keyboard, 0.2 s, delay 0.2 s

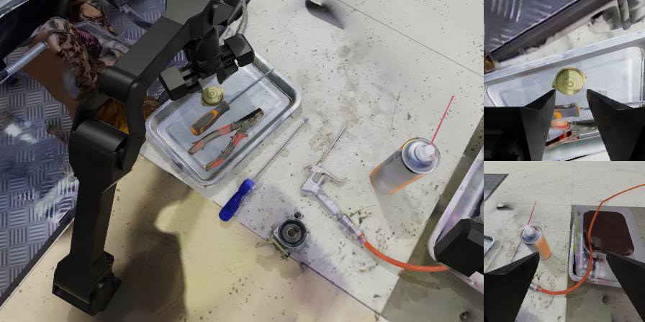R 347 479 44, 37 65 66, 87 2 -49, 86. L -65 693 393, 1 100 1, 87 -1 49, 40. Camera 749, 0 95 30, 100 0 0

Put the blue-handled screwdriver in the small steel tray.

L> r1 s1
